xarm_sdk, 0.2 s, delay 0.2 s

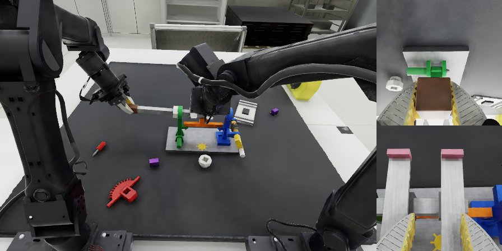R 334 -17 176, 70 4 -71, 1 -100 -4, 32. L 362 219 138, 0 -51 -86, 100 0 0, 22. Camera -155 38 522, 76 -1 -65, 2 -100 4
right.set_servo_cartesian([334.3, -17.2, 175.9, -176.7, -44.3, -1.8])
right.set_gripper_position(308)
left.set_servo_cartesian([361.5, 219.5, 138.4, -179.9, 30.8, 90.0])
left.set_gripper_position(210)

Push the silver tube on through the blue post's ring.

right.set_servo_cartesian([334.1, 9.0, 183.3, -175.8, -45.1, -3.0])
right.set_gripper_position(314)
left.set_servo_cartesian([361.5, 219.0, 135.1, -180.0, 32.2, 90.0])
left.set_gripper_position(0)
